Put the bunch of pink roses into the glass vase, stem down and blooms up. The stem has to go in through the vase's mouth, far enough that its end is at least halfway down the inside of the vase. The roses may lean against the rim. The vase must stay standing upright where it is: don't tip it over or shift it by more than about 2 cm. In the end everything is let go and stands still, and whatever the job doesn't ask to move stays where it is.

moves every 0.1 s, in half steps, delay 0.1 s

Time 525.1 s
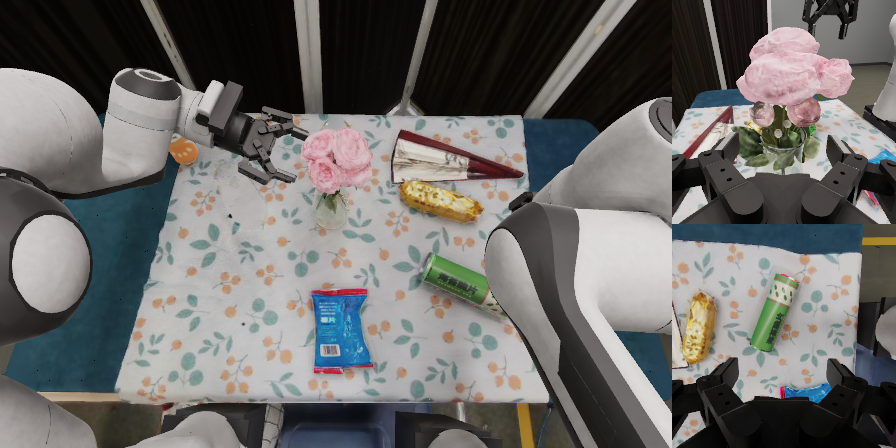C568 R568644291502600498492498400085e556557174 L485657347592528474472502404085e426568269

L465488509
L471490508
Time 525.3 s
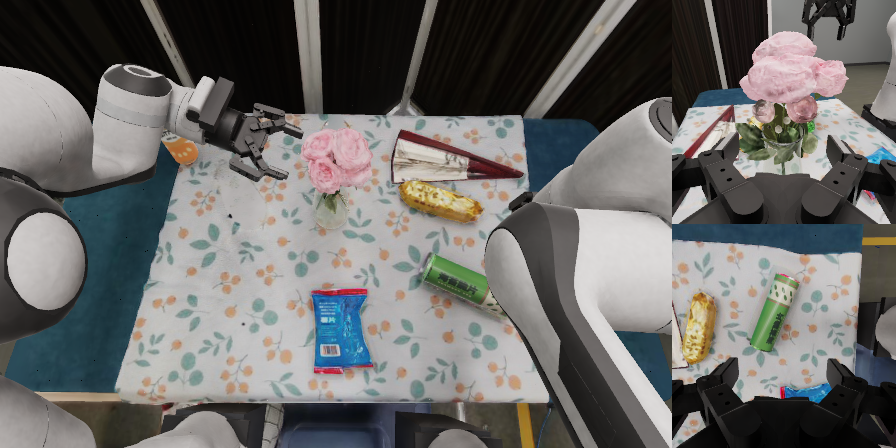C568 R568644291502600498492498400085e556557174 L483656348592528474472503404085e426568269

L474492508
L475494506
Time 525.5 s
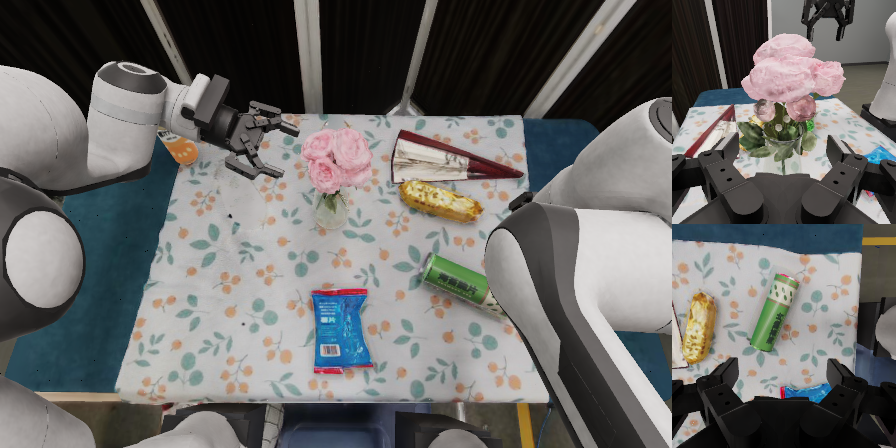C568 R568644291502600498492498400085e556557174 L481655348592528474472502404085e425568269

L475494506
L475494506
